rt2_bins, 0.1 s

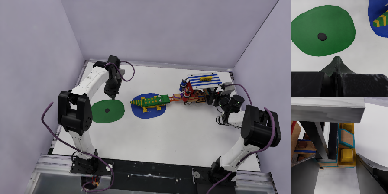R 454 -351 90, 94 22 -26, 23 -97 1, 63. L 354 244 136, 21 -3 -98, -15 -99 -1, 0. Camera -135 50 882, 56 2 -83, 7 -100 3

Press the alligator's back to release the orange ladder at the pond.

0 128 128 128 128 128 128 193 130 121 128 128 128 124 255
